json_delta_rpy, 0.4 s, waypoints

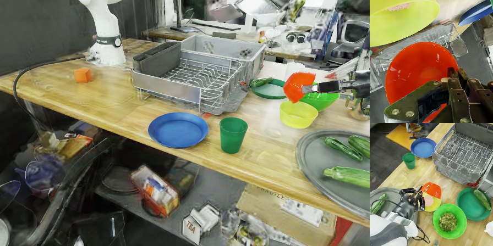R 591 -92 141, 72 62 -31, -49 77 42, 7. Camera 190 516 440, 74 -38 -55, -45 -89 1

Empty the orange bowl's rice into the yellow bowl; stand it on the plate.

{"arm": {"position": {"x": -4.7, "y": 40.9, "z": 53.1}, "rotation": {"roll": -11.2, "pitch": 16.7, "yaw": 6.9}, "grip": 0.00}}
